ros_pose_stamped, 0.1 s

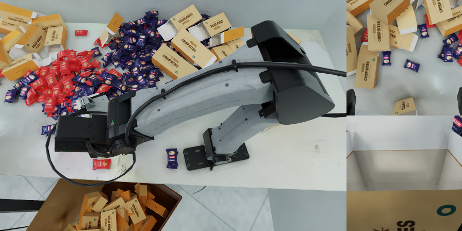R 89 -91 118, 43 39 -82, 39 -89 -22, 67. L 278 441 315, 49 -1 -87, 0 -100 1, 98. Camera -121 -246 599, 43 -7 -90, -18 -98 -1
right_pose: {position: {x: 0.0887, y: -0.0909, z: 0.1182}, orientation: {x: -0.939, y: -0.162, z: -0.255, w: 0.162}}
right_gripper: {position: 0.0669}
left_pose: {position: {x: 0.2775, y: 0.4407, z: 0.3148}, orientation: {x: 0.967, y: 0.001, z: 0.256, w: 0.007}}
left_gripper: {position: 0.0982}

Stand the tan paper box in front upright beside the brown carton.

right_pose: {position: {x: 0.1044, y: -0.0472, z: 0.1420}, orientation: {x: -0.883, y: -0.211, z: -0.365, w: 0.205}}
right_gripper: {position: 0.0654}
